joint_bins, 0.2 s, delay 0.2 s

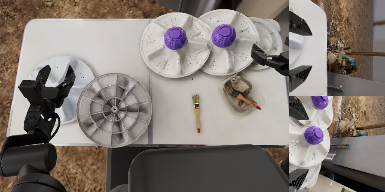R joints 3 -20 -20 -138 -1 77 36, 480 -338 258, 78 19 -59, 25 -97 2, 108. L joints 37 12 23 -133 20 29 -9, 384 371 183, 92 1 -40, 1 -100 1, 75. Camera 148 57 892, 20 1 -98, 4 -100 0

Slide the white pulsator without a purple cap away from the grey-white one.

128 128 128 128 128 128 128 255 138 120 126 129 127 122 137 121
